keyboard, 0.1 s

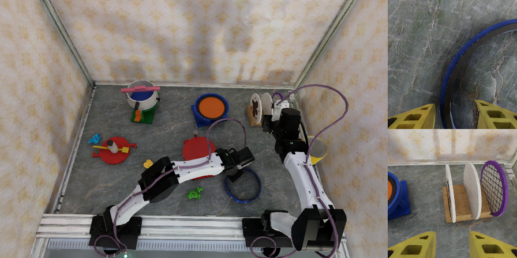R 328 766 503, 3 53 85, 100 -1 -3, 23. L 195 964 335, 29 94 19, 58 -1 -81, 30. Camera 995, 2 87 50, 100 -2 0

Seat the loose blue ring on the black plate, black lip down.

-
